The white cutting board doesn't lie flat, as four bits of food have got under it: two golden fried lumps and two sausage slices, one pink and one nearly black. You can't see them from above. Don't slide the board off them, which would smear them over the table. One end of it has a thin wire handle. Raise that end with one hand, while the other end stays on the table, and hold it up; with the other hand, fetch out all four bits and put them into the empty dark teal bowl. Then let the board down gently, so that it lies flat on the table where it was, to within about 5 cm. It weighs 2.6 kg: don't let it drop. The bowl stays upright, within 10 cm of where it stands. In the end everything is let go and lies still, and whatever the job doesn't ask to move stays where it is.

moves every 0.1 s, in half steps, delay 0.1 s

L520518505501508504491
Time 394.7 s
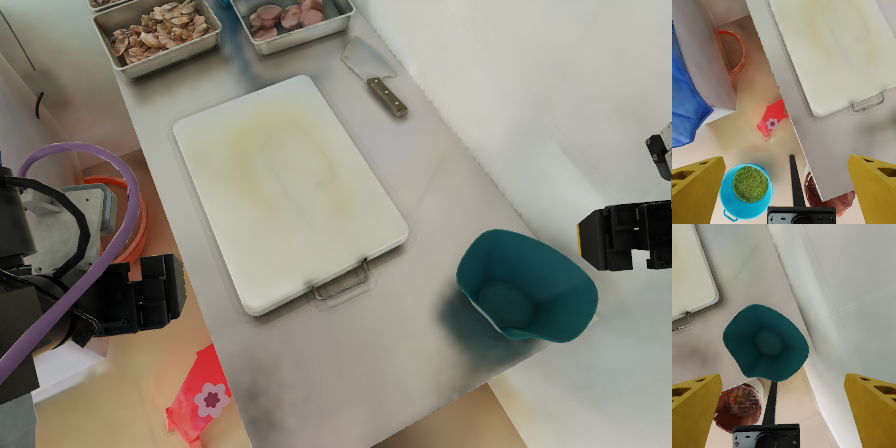C562 R582612305497588548600499508094 L443611291495587549599499512093

L541538507503518508491
L567560513508534515482
L579560516517546522487
L576550522527554528483
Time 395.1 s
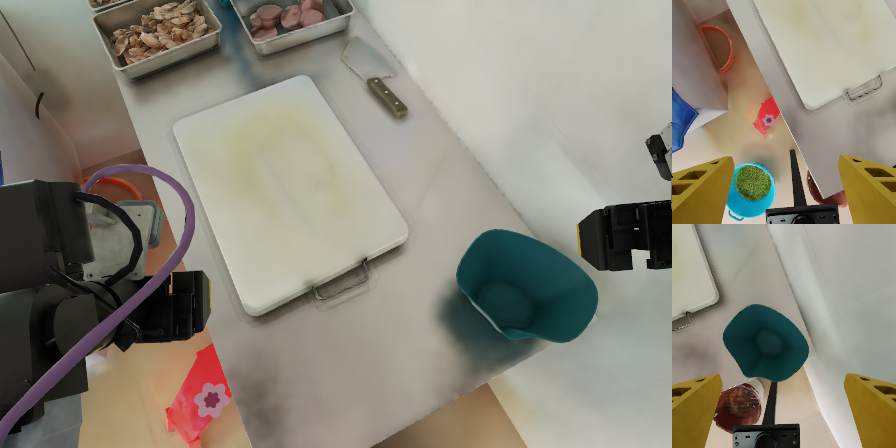C562 R582612305497588548600499508094 L452621291500589545600501499075

L569542531530558530489
L562538536532560532484
L562536538532562532489
L562536538532564530484
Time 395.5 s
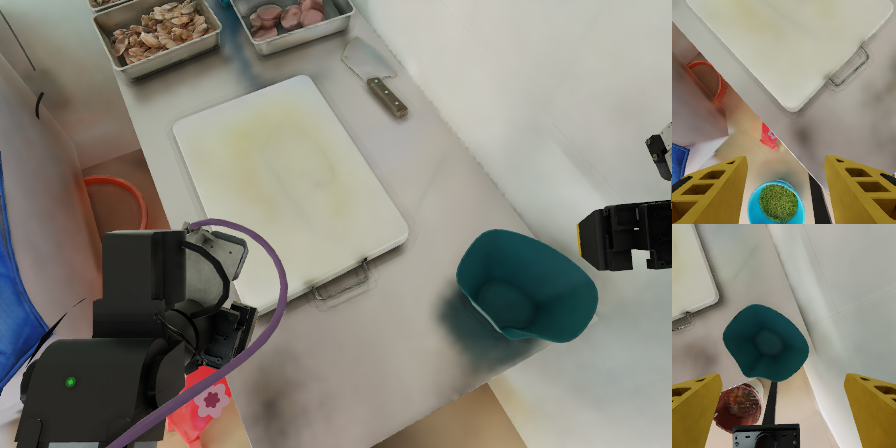C562 R582612305497588548600499508094 L465634292505587550594513469054

L562534538532564530489
L564534538532566530484
L568536539533566528490
L571540541533566528489
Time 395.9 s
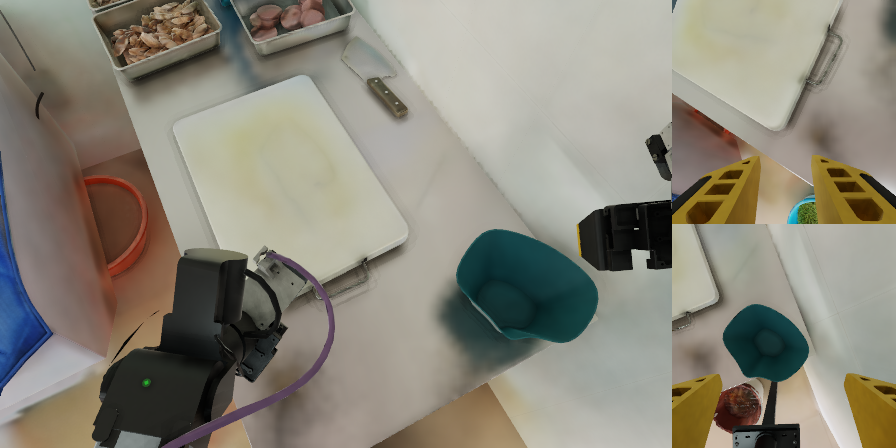C562 R582612305497588548600499508094 L475645295511584553576527441033

L577548546533566528493
L586566553529564526500
L591578558527560524500
L577570560524540515500
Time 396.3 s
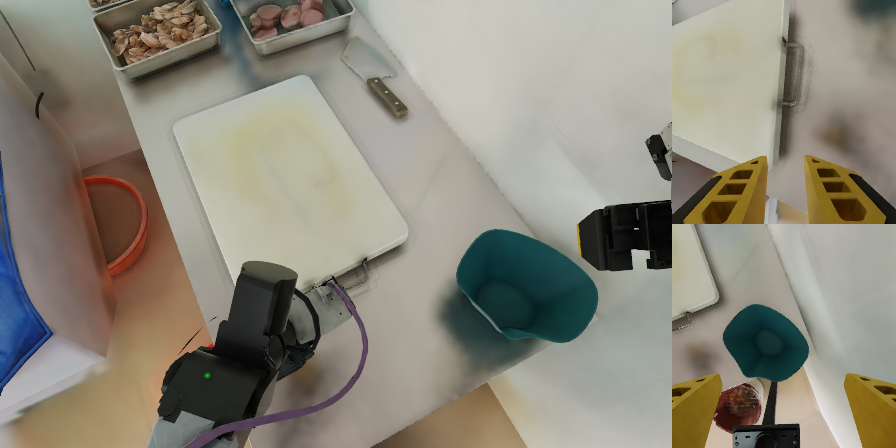C562 R582612305497588548600499508094 L487657298520582554548540422024

L563552562523522507500
L538516553522510501500
L521494539520504499500
L511484524516502500500
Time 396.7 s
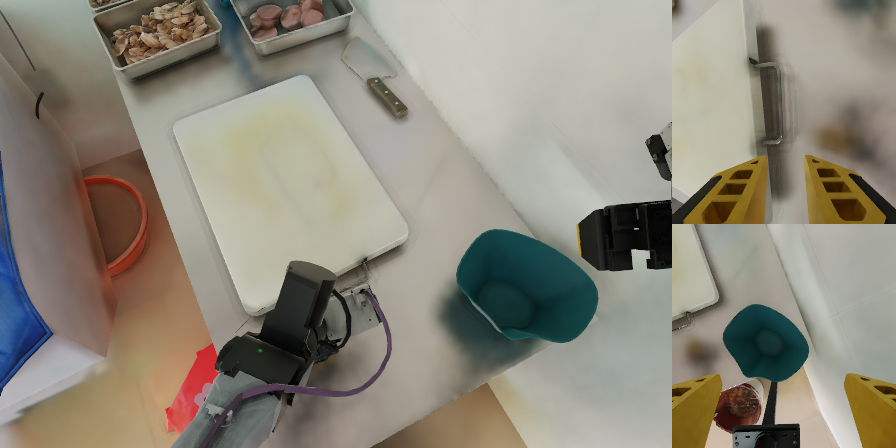C562 R582612305497588548600499508094 L496668304523580555536546418024

L508488513510502499500
L505494507508502501500
L505496505506502501500
L503496504
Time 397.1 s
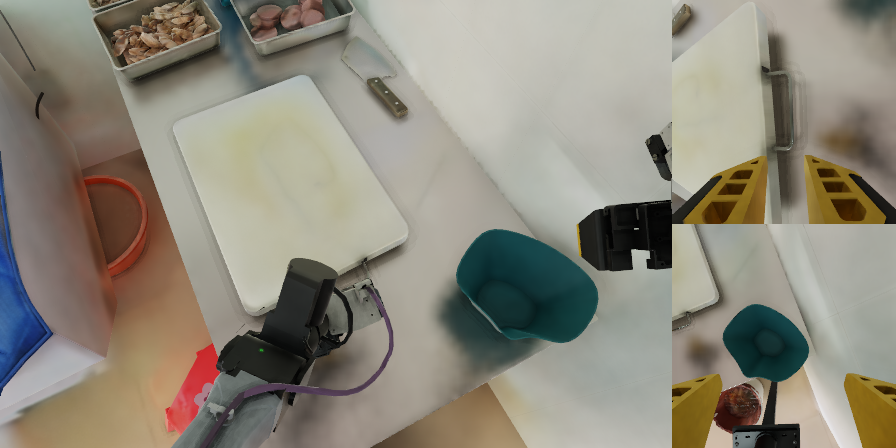C562 R582612305497588548600499508094 L496667306523578558536549420024

L502498502
hold
hold
hold
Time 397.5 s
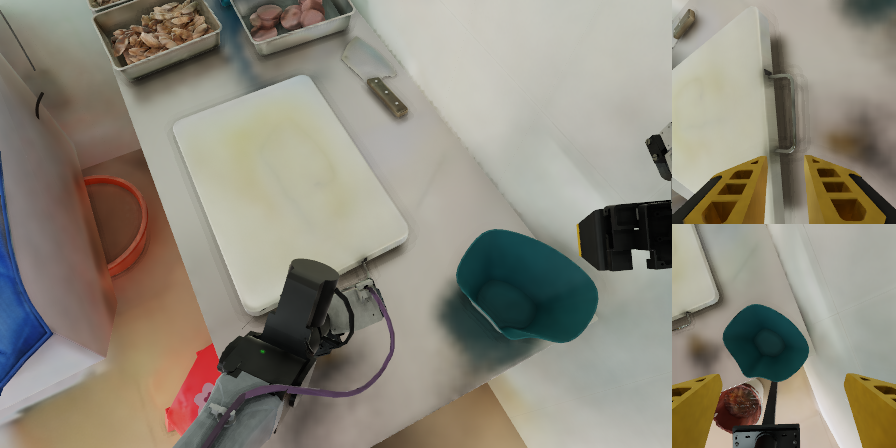C562 R582612305497588548600499508094 L497666307523577560535550421024

hold
L513510512
L527518526502498498500
L536528537502496498500
L540526547504492497500
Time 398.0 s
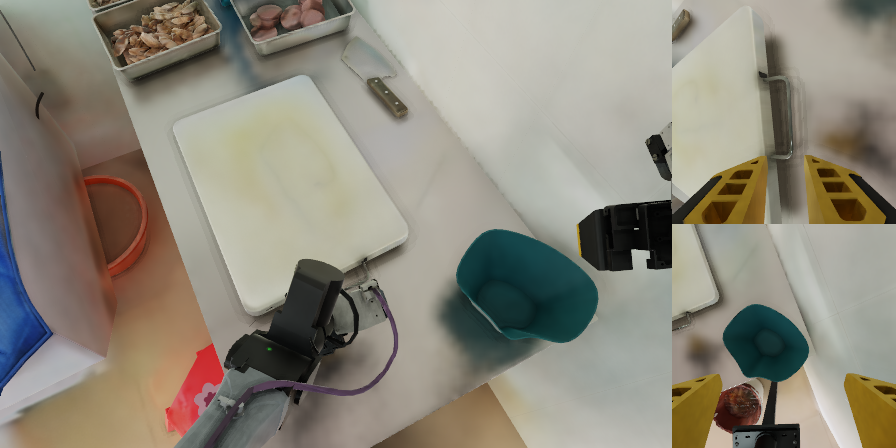C562 R582612305497588548600499508094 L499670307523578558533550420024

L535516555507490493500
L533508559509490491500
L527504554509490491500
L524506547509492491500
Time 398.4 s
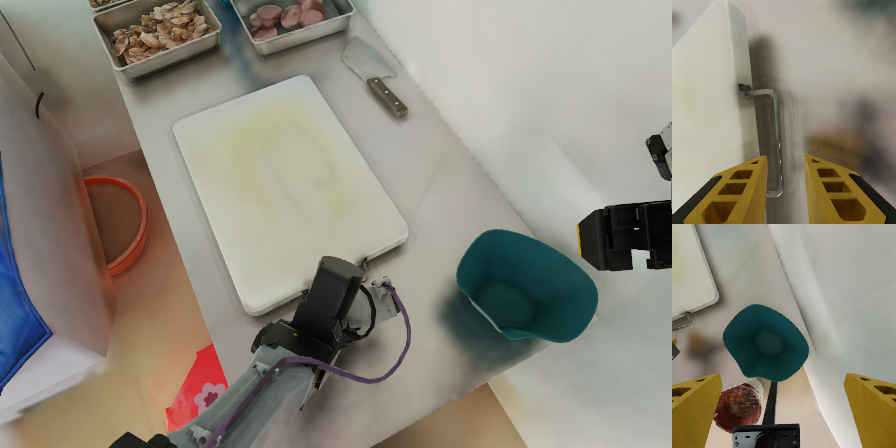C562 R582612305497588548600499508094 L503677312521579558533550420024

L521506541507494493492
L518508536505494493492
L512506530503494494493
L510510519501494494500
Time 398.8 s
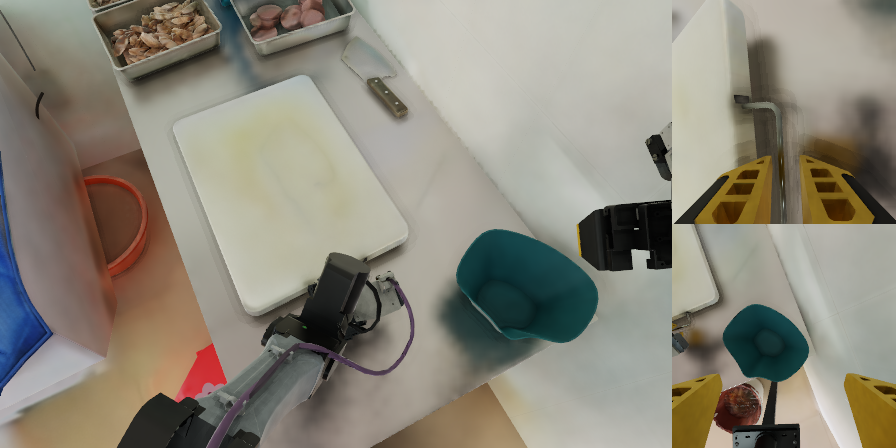C562 R582612305497588548600499508094 L505681315521578559534551421016

L508506515499496494500
L507504511499496494500
L507500509499496494500
L505500509499496496500
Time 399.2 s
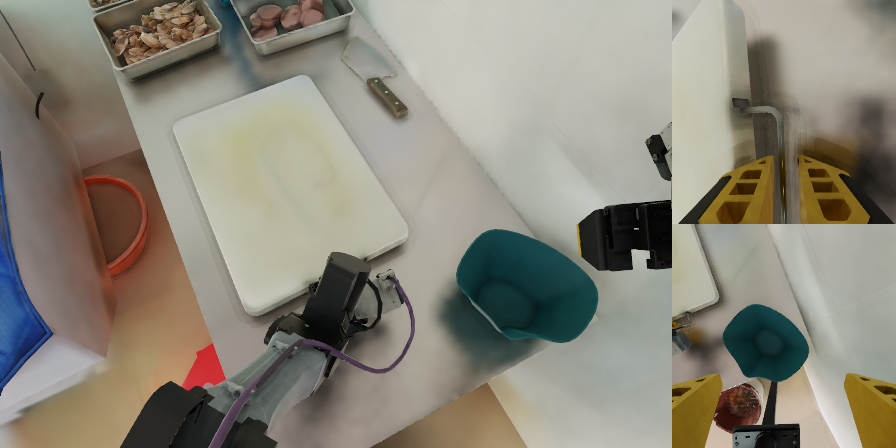C562 R582612305497588548600499508094 L505682316521577560534552422014

L505500509499496496500
L505500509499496496500
L505498509499496496500
L505498507
L503496504
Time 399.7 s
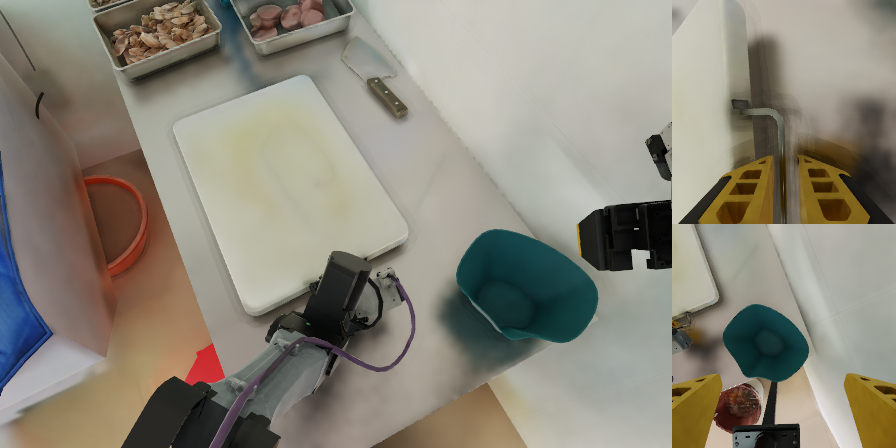C562 R582612305497588548600499508094 L505682317521577560536551422014

L501496504
hold
hold
hold
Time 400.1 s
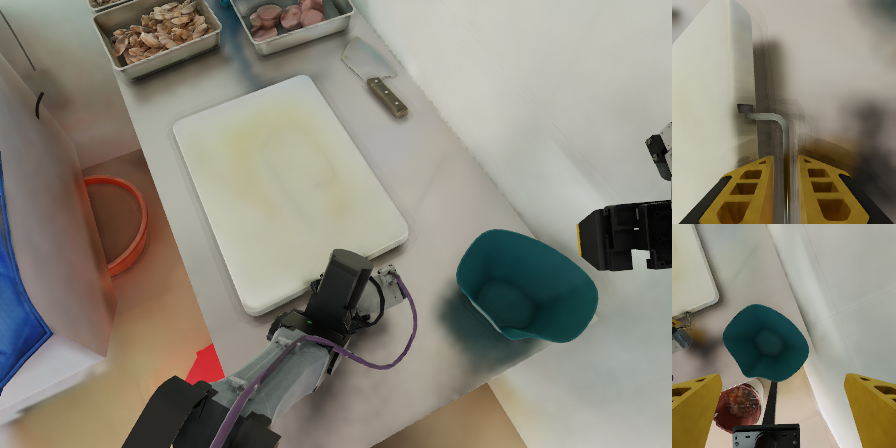C562 R582612305497588548600499508094 L506682318521577561537551423014

L496502498
L496504498
L496504498
L499504496
L499504496
L499504496
L498504498
L498504498
L498504498
L498504498
L499504496
L499504496
L498502498498502500486
L498502498498500500486
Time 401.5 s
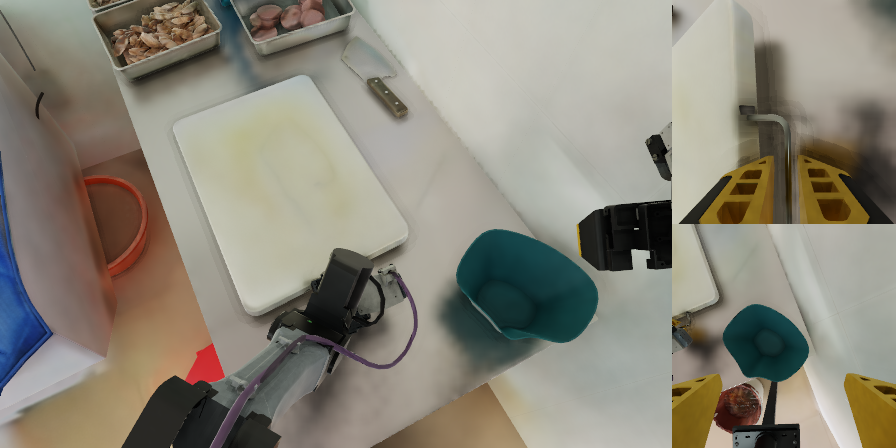C562 R582612305497588548600499508094 L506681318521577561537551423010

L498502498498500500494
L500502498500502500494
L500502498500502500494
L505474509506500499494
L507446521513500496494
L510422530519500492494
L513400538525498491494
L511390538527498493494
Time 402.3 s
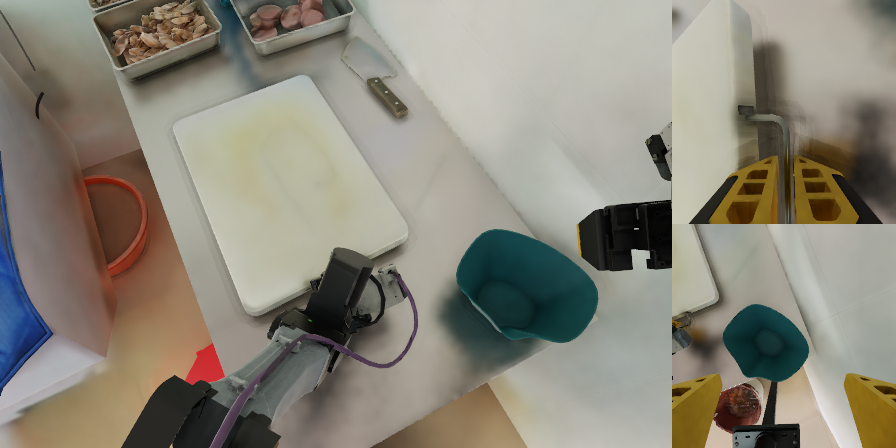C562 R582612305497588548600499508094 L506681318521577560537551422007

L512382536527500493494
L508372535529500494494
L506360535531500496494
L509360537535502494494
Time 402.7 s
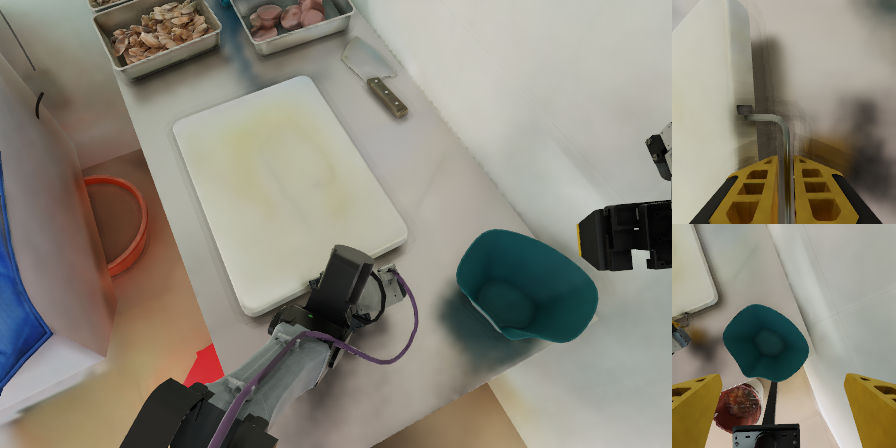C562 R582612305497588548600499508094 L505681316519580557537548420007

L514362546537502491494
L520364551542502489494
L525364556542502485494
L525362556544502485494
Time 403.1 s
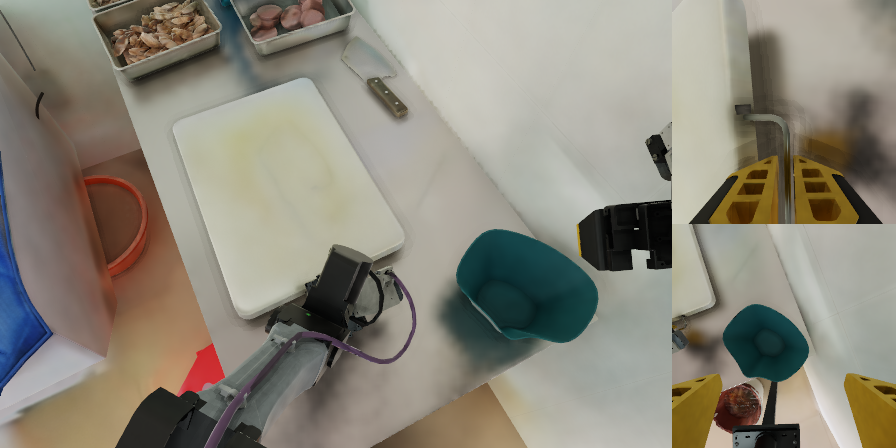C562 R582612305497588548600499508094 L503681315516582554535546419007

L525362556544502485494
L525368556542502485494
L521358555544502487494
L519354555544502489494
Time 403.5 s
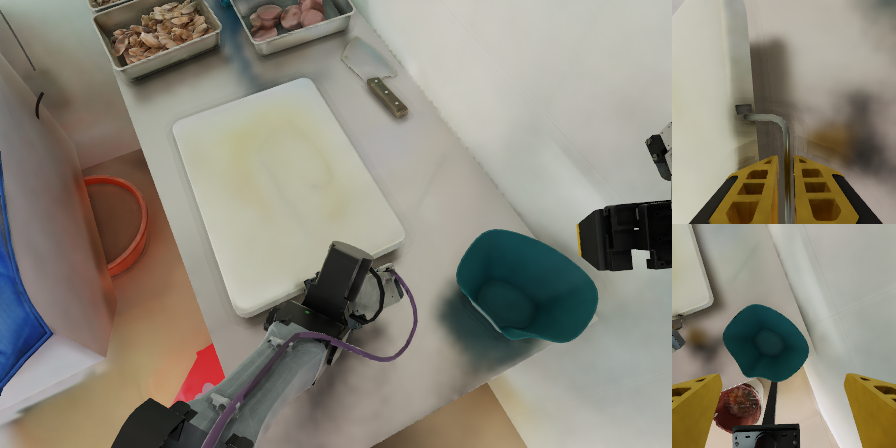C562 R582612305497588548600499508094 L503677315516582554535547419007

L515350556543502491494
L513350556543502493494
L509346560545504496494
L509366556543504493494
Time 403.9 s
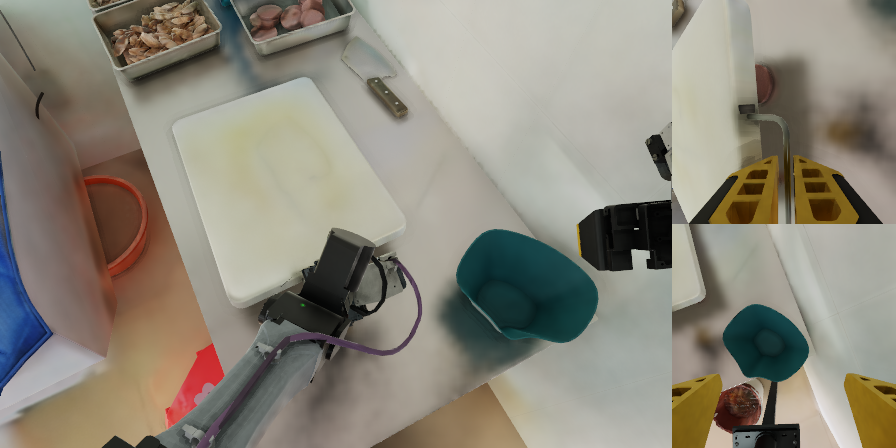C562 R582612305497588548600499508094 L502667316515581557535550421007

L507358557545504496494
L502346565547504498494
L504358563545504498494
L498344566548506500494
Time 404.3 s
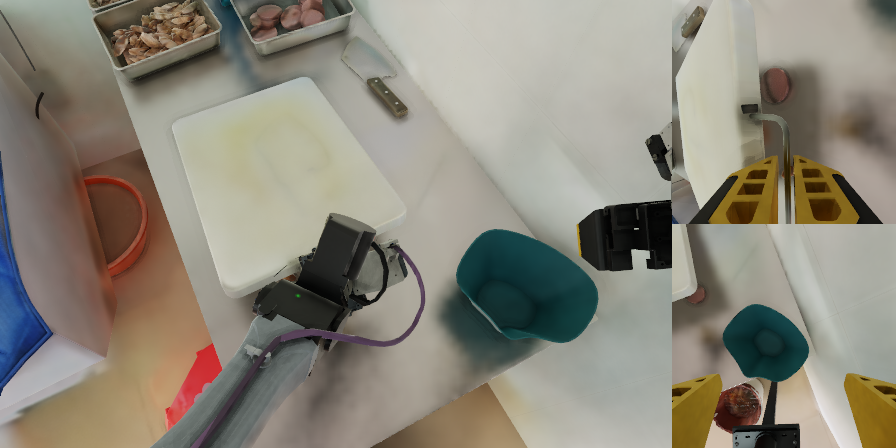C562 R582612305497588548600499508094 L502659318513580559534552422007

L502366563547506498494
L499350568548508500494
L502364567549508498494
L495344574552508501494
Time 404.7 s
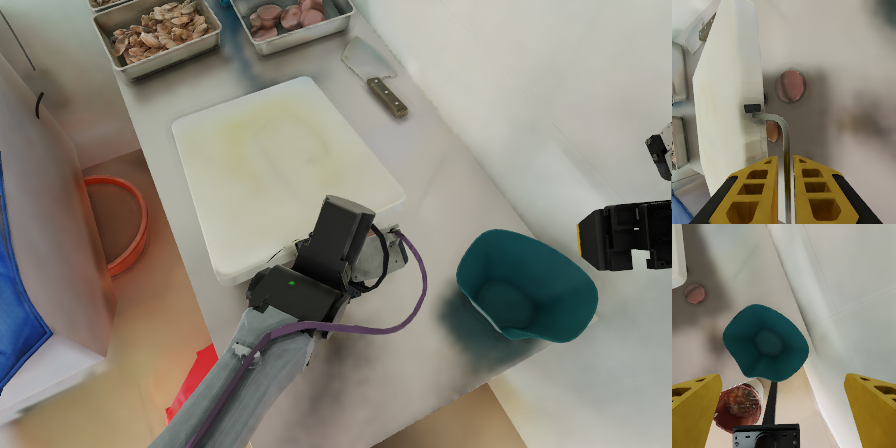C562 R582612305497588548600499508094 L500651320512579561534554423007

L499362568550508500494
L494340578554508501494
L499358572552508501494
L494340582554508501494
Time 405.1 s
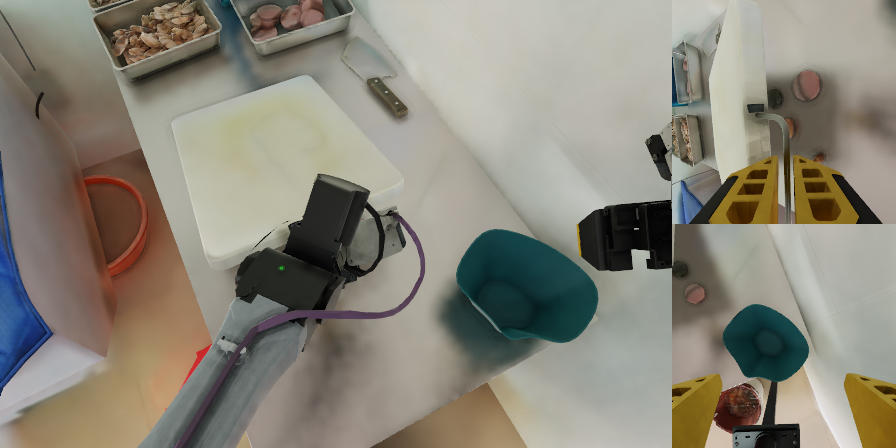C562 R582612305497588548600499508094 L498643323511577563532557425007

L501362575552508501494
L496348582552508501494
L501376573548506500494
L496364580548506500494
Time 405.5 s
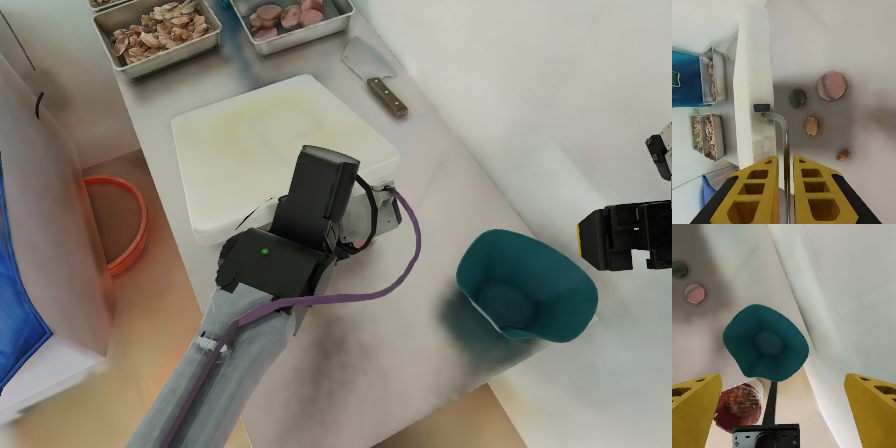C562 R582612305497588548600499508094 L496632328510571569531564430006

L493364586546506502495
L488354595546504502495
L497376584544506500495
L498386582542506499495
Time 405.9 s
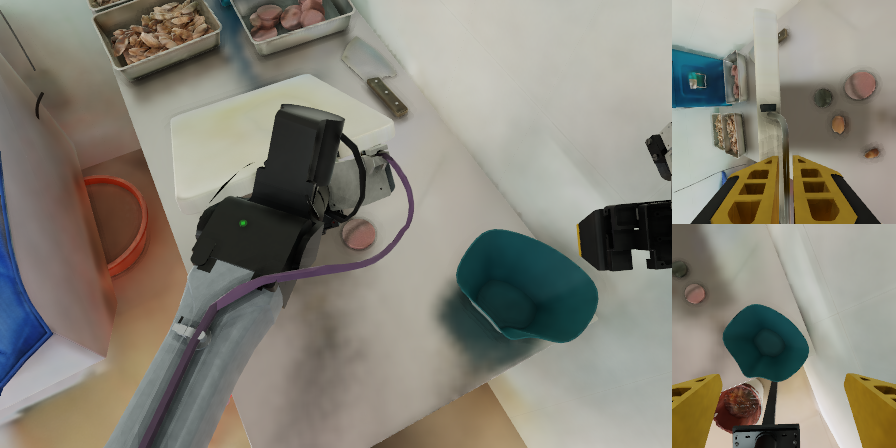C562 R582612305497588548600499508094 L492619334508566575529570435006

L496394580540506501495
L493388588540506499495
L492384592544506502495
L493392588542506501496
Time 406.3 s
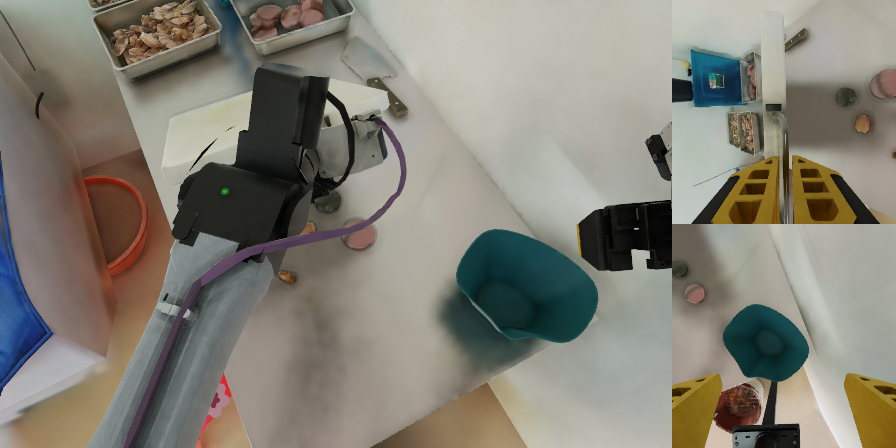C562 R582612305497588548600499508094 L490610340507562578527574439005

L493402584540506501496
L496410578538508499496
L497416574536508499496
L500428564534508498496
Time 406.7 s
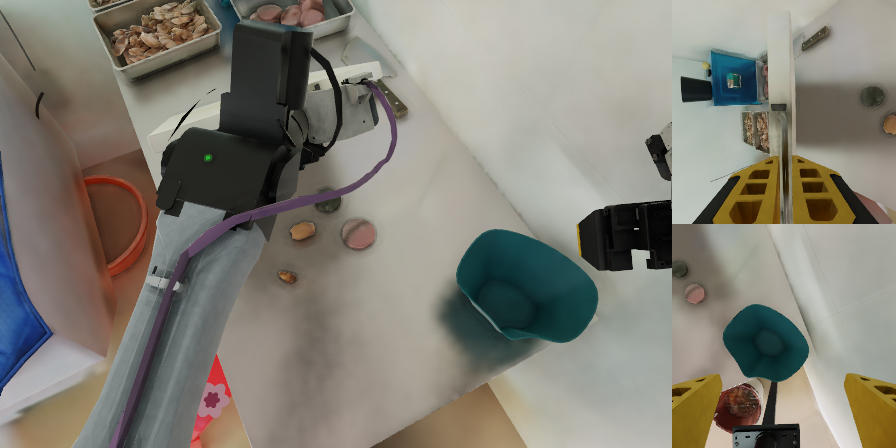C562 R582612305497588548600499508094 L487602346505558582526578443005

L505440555533506498496
L510448550531506498496
L510450548529506496496
L510448548529506496496
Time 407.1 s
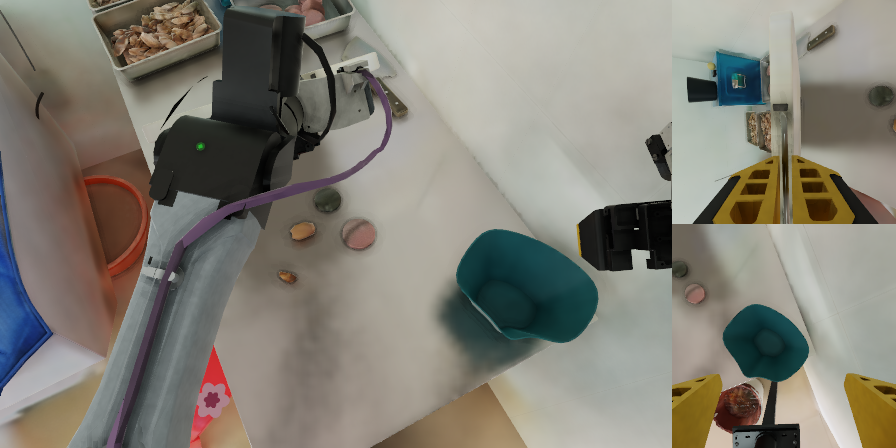C562 R582612305497588548600499508094 L486601347505556582525579444005

L510450548529506496496
L510452546529506496496
L513456540527506495497
L515458540527506495497
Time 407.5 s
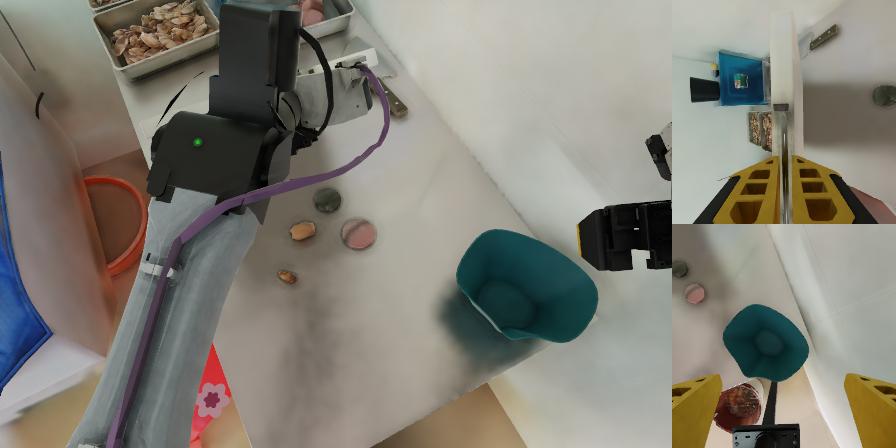C562 R582612305497588548600499508094 L485599349505555583525580445004

L516460536525506495497
L518464533523506495497
L517470528519506494497
L515474522517504494497
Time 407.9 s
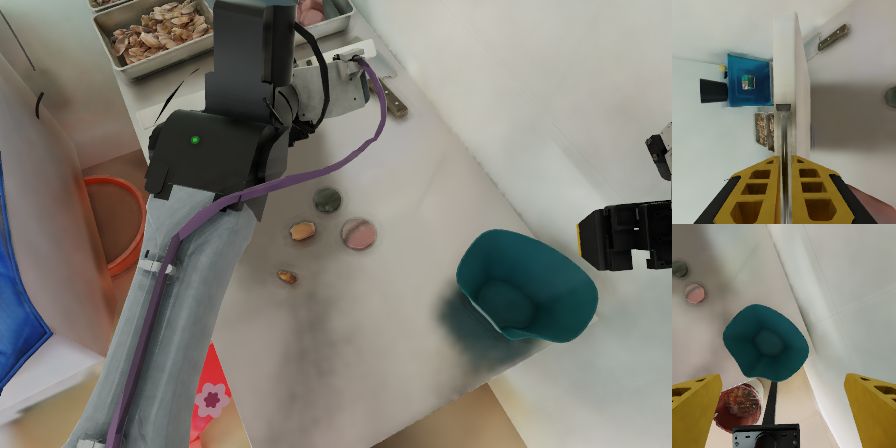C562 R582612305497588548600499508094 L484597351505552586524583449004

L514476518515504494497
L514478516513504494497
L512476516513504494497
L512476516513502494497
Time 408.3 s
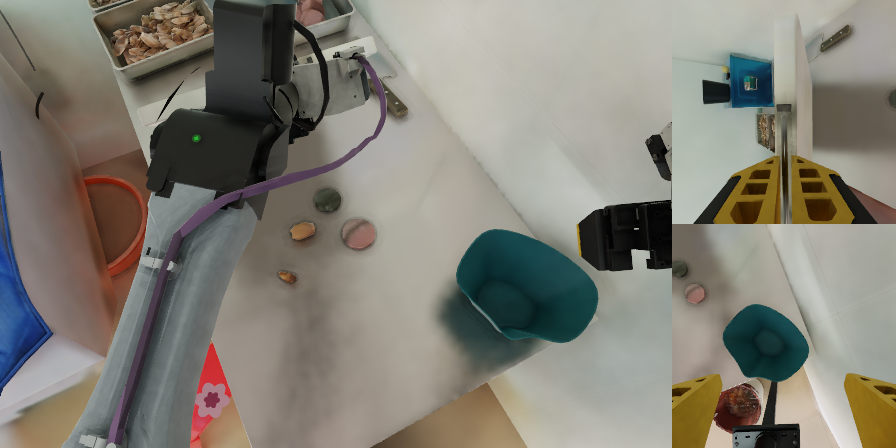C562 R582612305497588548600499508094 L485597352505551586523583450004

R474502511 L512476514513502494497
R451506522 L512476514513502494497
R412538539502500500500 L510476513513502494497
R394568555504504501500 L510476513513502494497
R385596566510504501500 L510476513513502494497
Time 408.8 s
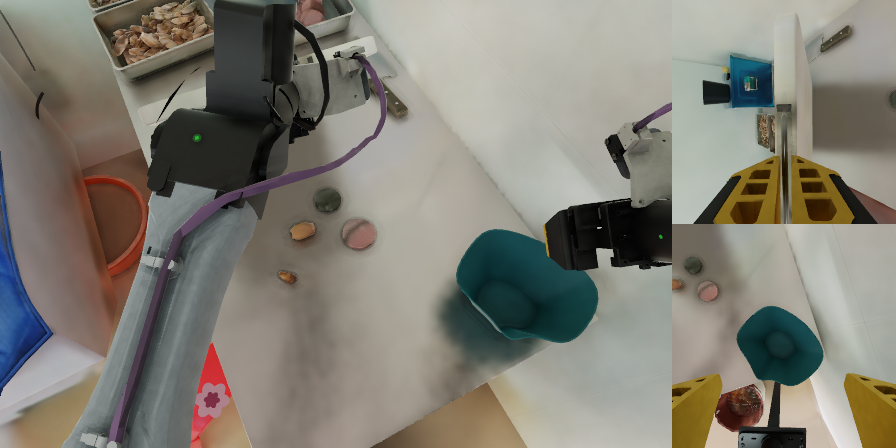C562 R571615307494589546599499515094 L485597352505551586523583450004

R385598578520506503500 L510476513513502494497
R388596591530504506500 L510476513513502494497
R385594598535502508500 L510476513513502494497
R380594602537500511500 L510476513513502494497
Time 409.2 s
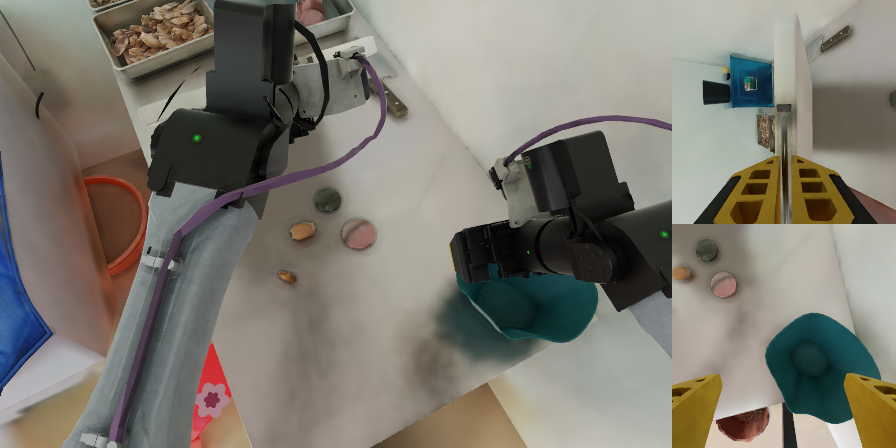C562 R551636313491589545598499521094 L485597352505551586523583450004

R376592603539498511500 L510476513513502494497
R376594605539496513500 L510476513513502494497
R376594603539496513500 L510476513513502494497
R386590601535500512500 L510476513513502494497
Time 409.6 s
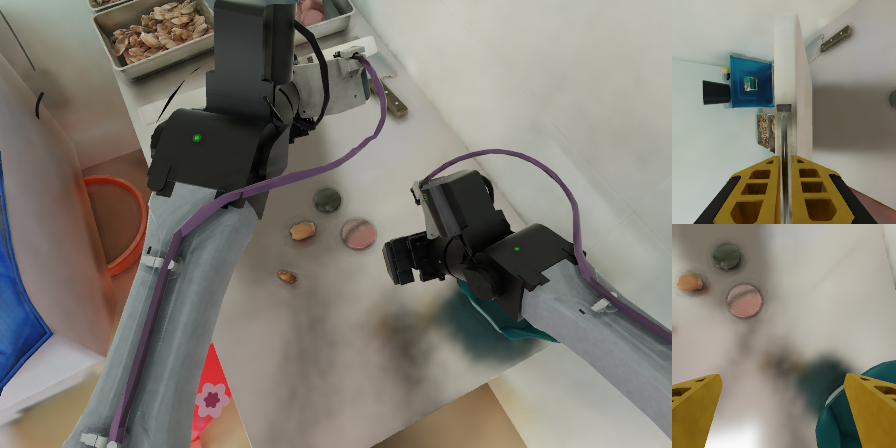C562 R532657323486585552596499528094 L485597352505551586523583450004

R391586597529504512500 L510476513513502494497
R417566584525508511500 L510476513513502494497
R438544575521508509500 L510476513513502494497
R460500563523508511500 L510476513513502494497
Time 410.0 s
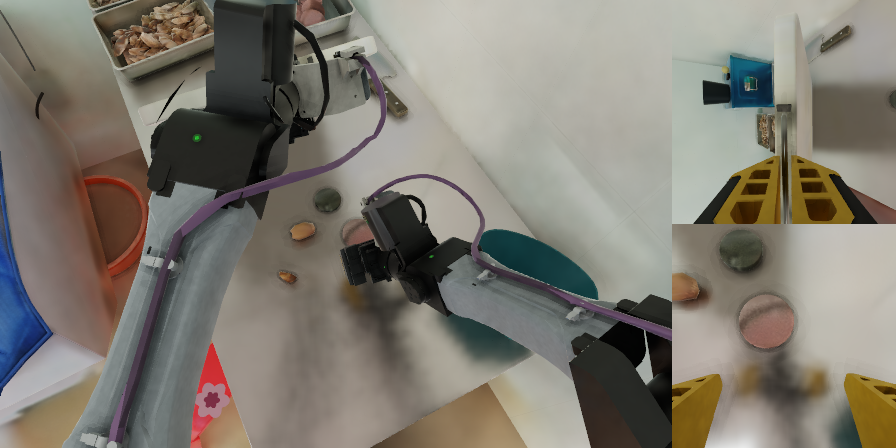C562 R518678332484582554595498531094 L485597352505551586523583450004

R471472553523508511500 L510476513513502494497
R479468538519508508500 L510476513513502494497
R484474528513506506500 L510476513513502494497
R487478525511506505500 L510476513513502494497
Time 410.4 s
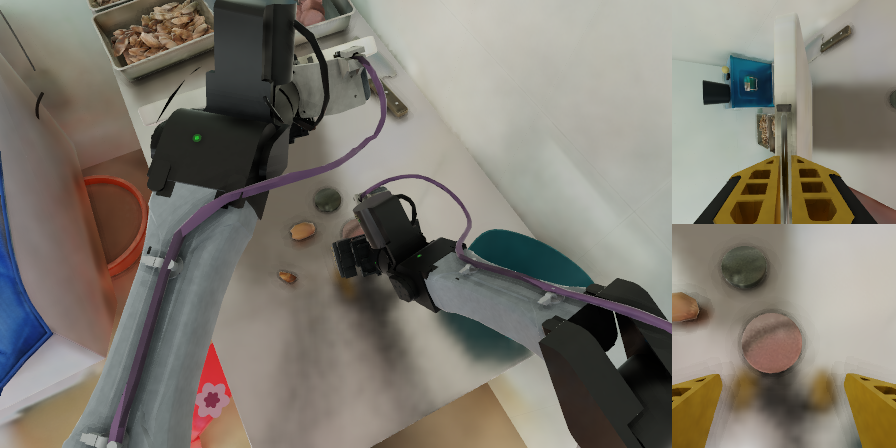C562 R515679336482579559596499530094 L485597352505551586523583450004

R487480523510506503500 L510476513513502494497
R490484519508504503500 L510476513513502494497
R495494511 L510476513513502494497
L510476513513502494497
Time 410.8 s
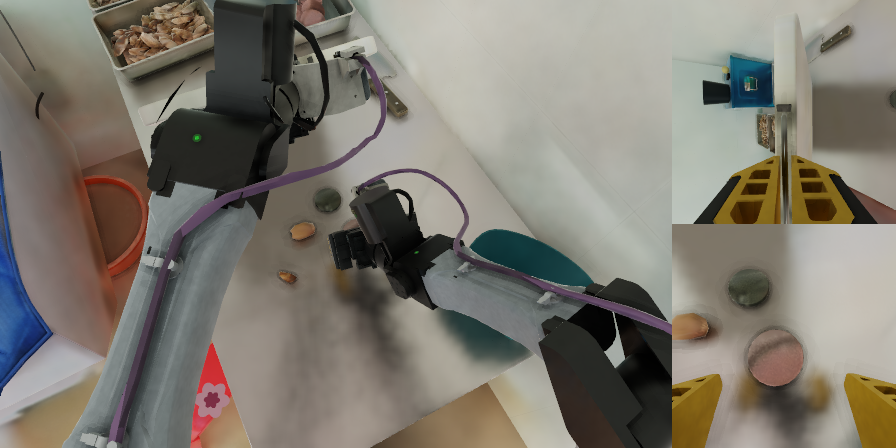C562 R514676339482576563596500528094 L485597352505551586523583450004

R502506498 L510476513513502494497
R502504498 L510476513513502494497
L510476513513502494497
L510476513513502494497
